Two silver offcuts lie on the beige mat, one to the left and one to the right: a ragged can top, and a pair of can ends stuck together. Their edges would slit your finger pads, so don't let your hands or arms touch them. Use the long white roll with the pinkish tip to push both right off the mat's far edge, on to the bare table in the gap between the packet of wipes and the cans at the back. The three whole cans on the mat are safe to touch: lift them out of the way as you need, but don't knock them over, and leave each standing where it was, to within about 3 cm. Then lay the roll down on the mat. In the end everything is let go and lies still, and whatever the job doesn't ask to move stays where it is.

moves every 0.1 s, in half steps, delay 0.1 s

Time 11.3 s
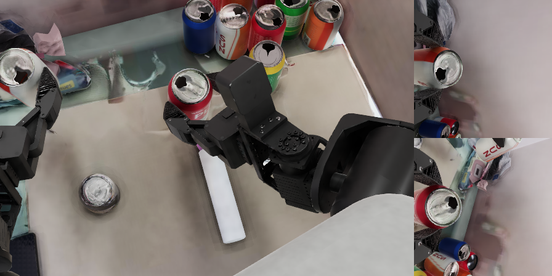C570 R490667331449553568580500561062e581655237 L434656334500525597600500500062e451656191

R671590583489570509490e497504417
R757640570484592502490e496498391
R674606525486556498490e497498429
R689610489485554494490e499492431
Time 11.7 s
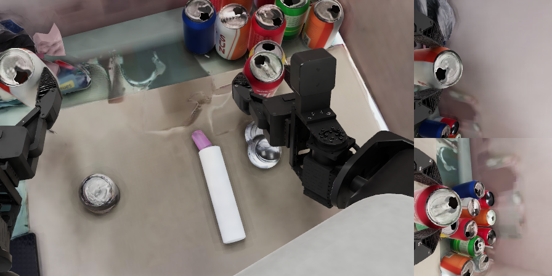C570 R524683345482555581598505519062e580655223 L434656334500525597600500500062e451656191

R725608473487568492490e494488423
R704610454486556486490e499486433
R585550469493522495490e498492467
R518514488
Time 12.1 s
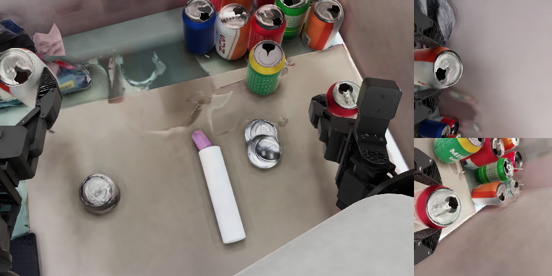C570 R560701341514561578598500482062e580654212 L434656334500525597600500500062e451656191

hold
hold
hold
R498502500500500500531
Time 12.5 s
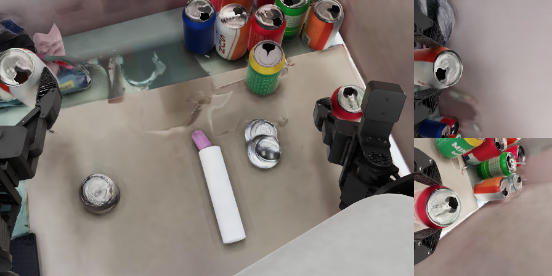C570 R562702340515561577598500481062e580653211 L434656334500525597600500500062e451656191

R500502500500500500531
R500502500500500500528
R498502500500500500513
hold
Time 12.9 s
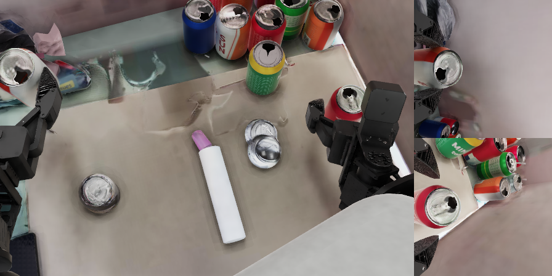C570 R562702341515561578598500481091e579653211 L434656334500525597600500500062e451656191

hold
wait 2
R497488490496502499500
R496476481494504501500
R495452473494506503500e506500499
